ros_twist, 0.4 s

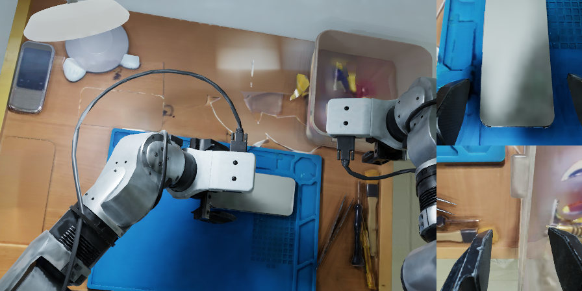R 308 -311 56, 0 1 -100, 99 -17 0, 41. L 253 -119 22, -11 -70 -71, -99 14 1, 73. Camera 151 -1 697, 23 -15 -96, -4 -99 14

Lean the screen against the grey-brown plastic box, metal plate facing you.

right_twist: {linear: {x: 0.000, y: -0.002, z: 0.001}, angular: {x: 0.00, y: 0.00, z: 0.00}}
right_gripper: {position: 0.041}
left_twist: {linear: {x: 0.000, y: 0.000, z: 0.000}, angular: {x: 0.00, y: 0.00, z: 0.00}}
left_gripper: {position: 0.074}
